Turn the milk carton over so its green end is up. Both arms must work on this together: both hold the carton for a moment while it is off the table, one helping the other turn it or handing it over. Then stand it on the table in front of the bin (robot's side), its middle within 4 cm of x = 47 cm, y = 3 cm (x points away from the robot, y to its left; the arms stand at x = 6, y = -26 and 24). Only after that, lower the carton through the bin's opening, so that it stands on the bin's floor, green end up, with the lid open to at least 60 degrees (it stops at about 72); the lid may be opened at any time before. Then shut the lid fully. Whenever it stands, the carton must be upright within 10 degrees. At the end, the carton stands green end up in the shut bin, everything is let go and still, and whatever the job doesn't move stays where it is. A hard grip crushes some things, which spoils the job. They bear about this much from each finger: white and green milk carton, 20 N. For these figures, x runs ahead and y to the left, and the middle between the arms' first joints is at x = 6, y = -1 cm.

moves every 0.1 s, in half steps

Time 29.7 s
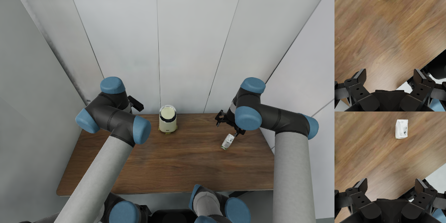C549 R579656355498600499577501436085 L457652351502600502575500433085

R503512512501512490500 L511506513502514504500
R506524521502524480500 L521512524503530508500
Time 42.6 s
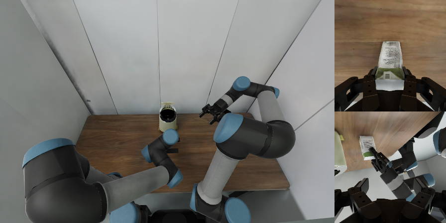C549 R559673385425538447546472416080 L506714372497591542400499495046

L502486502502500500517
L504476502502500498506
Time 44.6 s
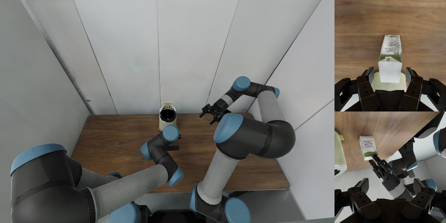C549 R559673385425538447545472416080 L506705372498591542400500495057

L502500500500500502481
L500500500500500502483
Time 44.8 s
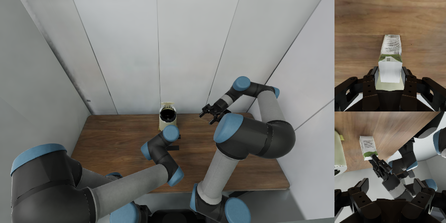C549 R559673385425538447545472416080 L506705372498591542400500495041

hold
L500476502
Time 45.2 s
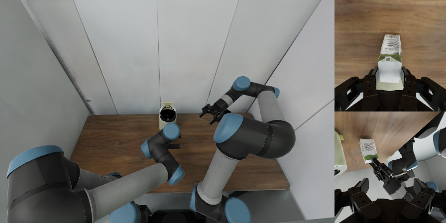C549 R559673385425538447545472416080 L506700373497590543400499495039

L501404524518500500500
L502386538528500501500
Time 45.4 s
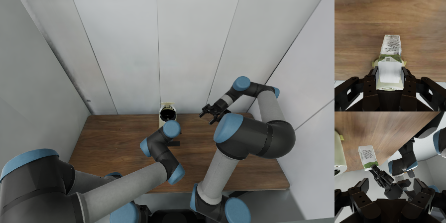C549 R559673385425538447545472416080 L506690375497587549400500495039

L501382544530500503500
L500386558536502502500
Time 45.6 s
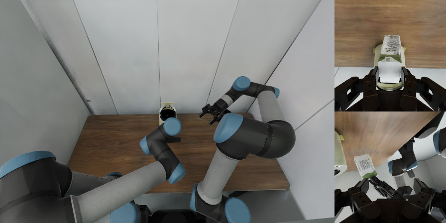C549 R559673385425538447545472416080 L507680380497582558400500495039

L499396566540502502500
L499416566538500502500
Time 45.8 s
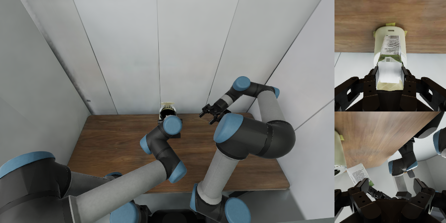C549 R559673385425538447545472416080 L507671386497574568400500496039

L498432559532500503500
L497464532518500502500
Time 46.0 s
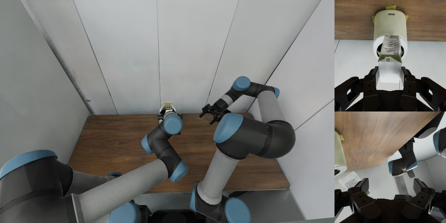C549 R559673385425538447545472416080 L506665391496567574400500495039

L498484514508500501500
L500500500
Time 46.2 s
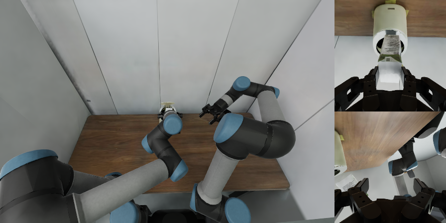C549 R559673385425538447545472416080 L506664392496565576400500495039

hold
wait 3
L503508524
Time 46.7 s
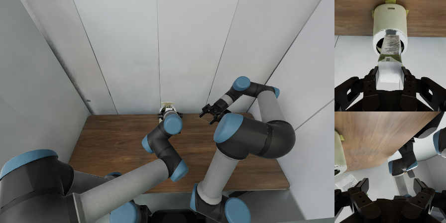C549 R559673385425538447545472416080 L506664392496565576400500495039

L505512548504500502500
L505522564
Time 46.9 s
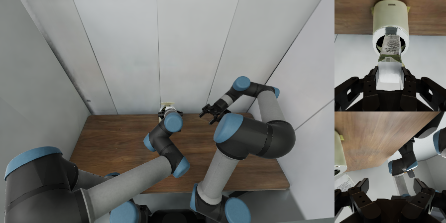C549 R559673385425538447545472416080 L507665397496565576400499495039

L502526560
L499534550498500498500
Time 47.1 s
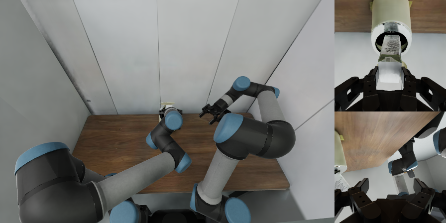C549 R559673385425538447545472416080 L507668402496564577400499495039

L499538542496500498500
L498542534490500499500
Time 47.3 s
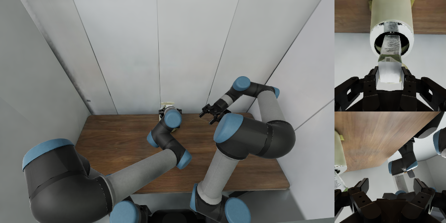C549 R559673385425538447545472416080 L507672406496566575400499495039

L497542532486500500500
L497540532480500498500
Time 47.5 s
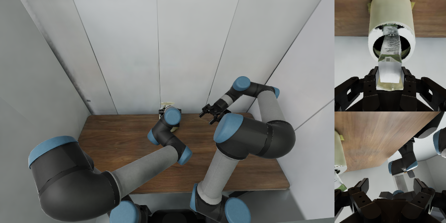C549 R559673385425538447545472416080 L506676408496569572400499495039

L495540533478500498500
L495540533470500499500
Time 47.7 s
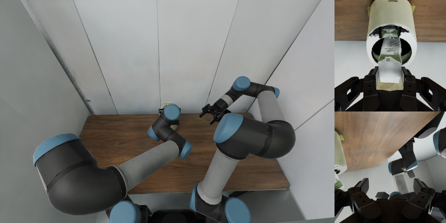C549 R559673385425538447545472416080 L506680411496575566400499495039

L495540531466500498500
L497542526464500498500
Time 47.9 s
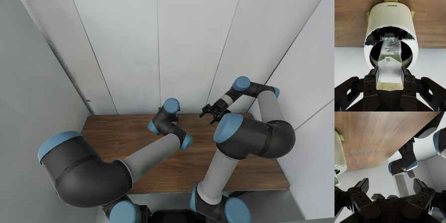C549 R559673385425538447545472416080 L506683414497582557400499495039

L496544523466500498500
L498548518474500499500
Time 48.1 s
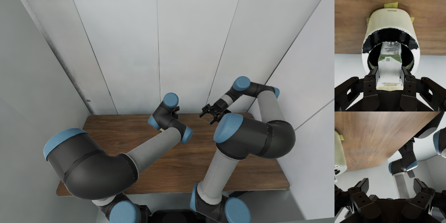C549 R559673385425538447545472416080 L505687416497587549400499495039

L498550514480500498500
L497544510490500499500
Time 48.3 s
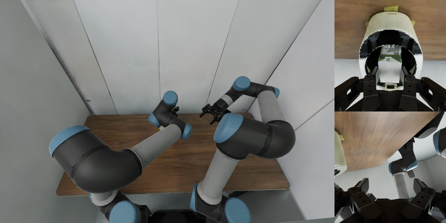C549 R559673385425538447545472416080 L505692417497590544400500495039

L497536510494500499500
L499530508
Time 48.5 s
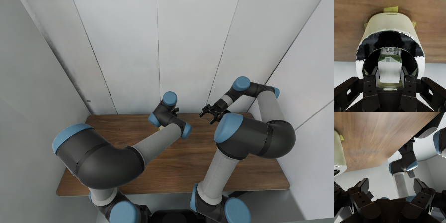C549 R559673385425538447545472416080 L505695418498591542400500495039

L499530508
L498520504
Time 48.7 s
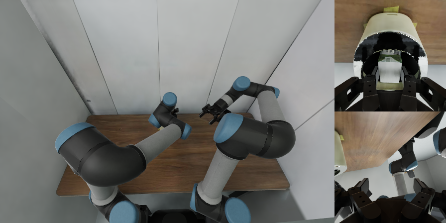C549 R559673385425538447545472416080 L505697418498591542400500495039

L498510502
L500504500500502500505
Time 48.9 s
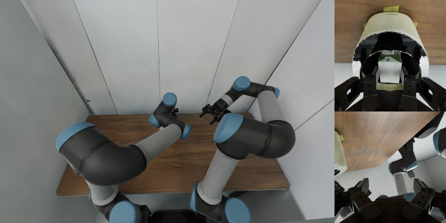C549 R559673385425538447545472416080 L505698419498591542400500495040

L500504500500502500505
L500502500500500500505
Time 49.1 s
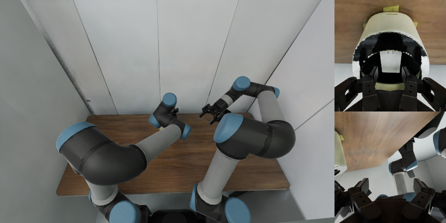C549 R559673385425538447545472416080 L505698419498591542400500496044

hold
hold
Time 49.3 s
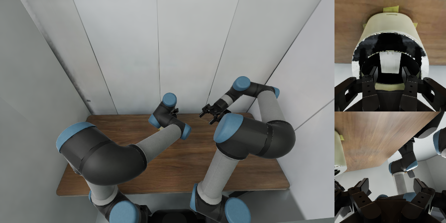C549 R559673385425538447545472416080 L505698419498591542400500495045

hold
hold
L499474494
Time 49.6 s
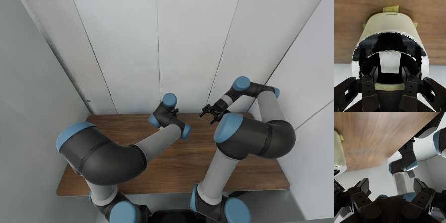C549 R559673385425538447545472416080 L505698418498591542400500495045

L501446488
L508414481499504492500
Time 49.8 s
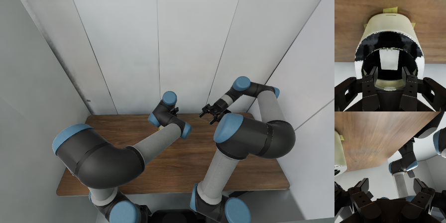C549 R559673385425538447545472416080 L505693417498591542400500495045

L516402478500508482500
L527384473502518464525
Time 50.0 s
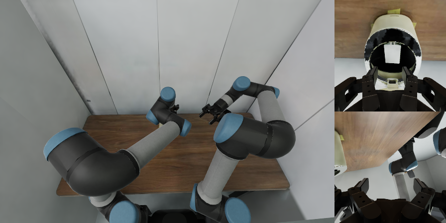C549 R559673385425538447545472416080 L507684415506591541400507499046

L533372468505522451525
L535374472505524449524
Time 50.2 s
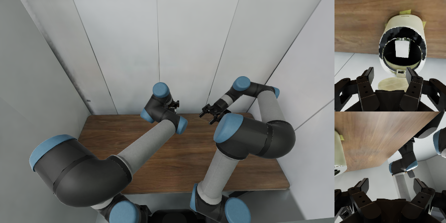C549 R559673385425538447545472416080 L510673412523588541403522506064

L532384476503520453512
L522410500502516466500
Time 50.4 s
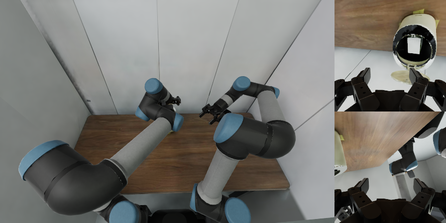C549 R559673385425538447545472416080 L512664410537584540407535512070

L516428516503512472500
L508456551502508484500
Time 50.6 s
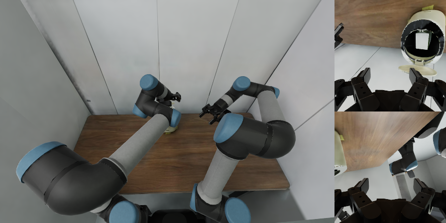C549 R559673385425538447545472416080 L514659412545580539411543516070

L503474570501504490500
L500492574
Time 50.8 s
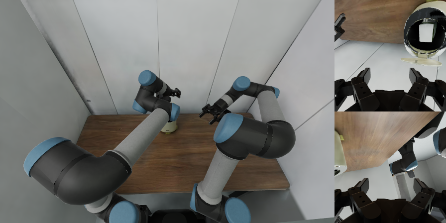C549 R559673385425538447545472416080 L514657419548579538412545517070

L498502561
L499516526
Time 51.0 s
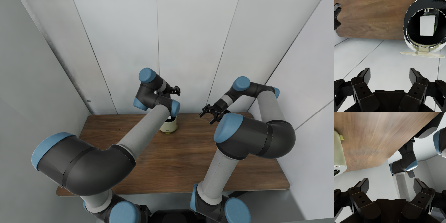C549 R559673385425538447545472416080 L514658424548579538412545517070

L500526502
L501540468
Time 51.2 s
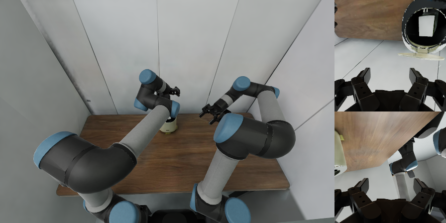C549 R559673385425538447545472416080 L514661423548579538412545517070

L503546451
L503560435
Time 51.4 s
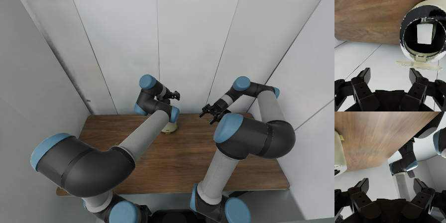C549 R559673385425538447545472416080 L514666419548579538412545517070

L505566431
L504582439
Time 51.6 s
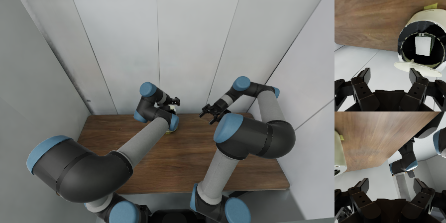C549 R559673385425538447545472416080 L514673413548579538412545517070

L503588451
L501580474
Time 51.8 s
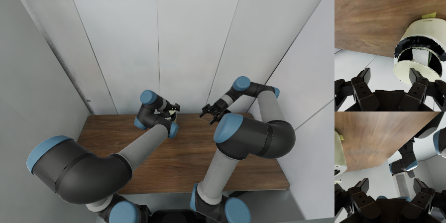C549 R559673385425538447545472416080 L514681409548579538412545517070

L501566488
L500542500
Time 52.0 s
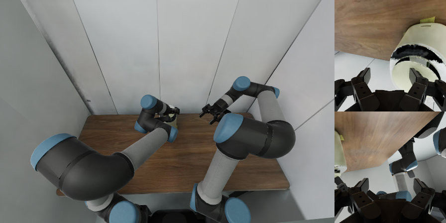C549 R559673385425538447545472416080 L514687408548579538412545517070

L500528502
L500518502
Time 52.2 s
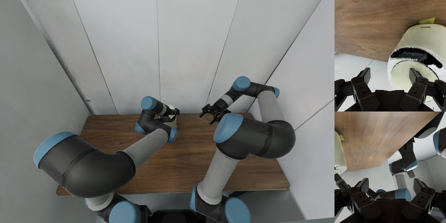C549 R559673385425538447545472416080 L514689408548579538412545517070

L500520502
L500514502
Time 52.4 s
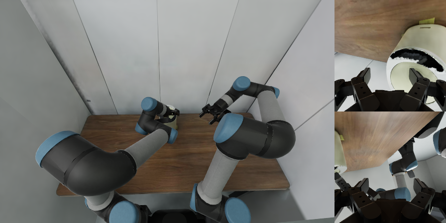C549 R559673385425538447545472416080 L514690408548579539412545517070

L500508500
hold
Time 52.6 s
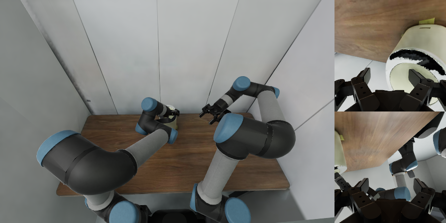C549 R559673385425538447545472416080 L514691408548579538412545517070

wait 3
L499480492
L500458484
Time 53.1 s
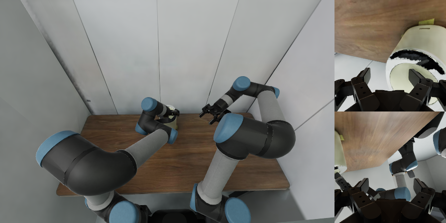C549 R559673385425538447545472416080 L514689408548579538412545517070

L502436462
L504428447
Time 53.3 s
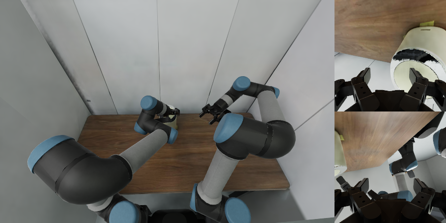C549 R559673385425538447545472416080 L514684404548579538412545517070

L504430441
L502438447
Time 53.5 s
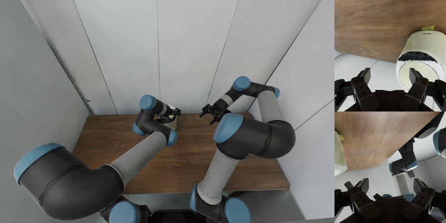C549 R559673385425538447545472416080 L515678399548579538412545517070

L503464470
L501482488
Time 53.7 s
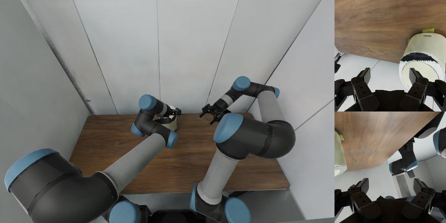C549 R559673385425538447545472416080 L515675396548579538412545517070

hold
L500496500
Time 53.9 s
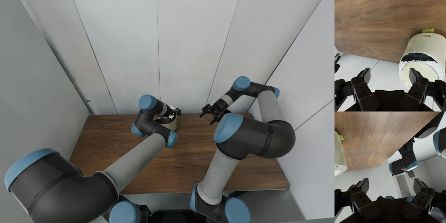C549 R559673385425538447545472416080 L515675396548579538412545517070

L502496500
L502496500
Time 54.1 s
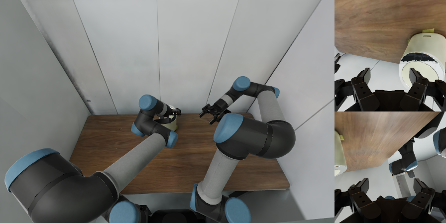C549 R559673385425538447545472416080 L515675396548579538412545517070

L500496500
hold
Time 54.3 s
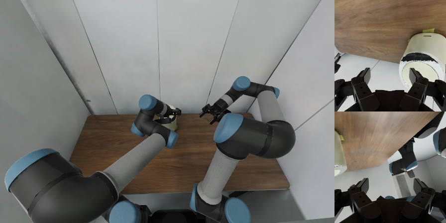C549 R559673385425538447545472416080 L515675396548579538412545517070

hold
hold
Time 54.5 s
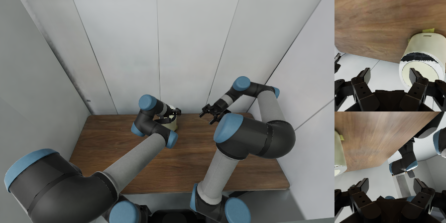C549 R559673385425538447545472416080 L515675396548579538412545517070

hold
hold
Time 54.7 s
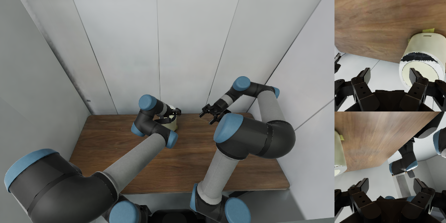C549 R559673385425538447545472416080 L515675396548579538412545517070

hold
hold
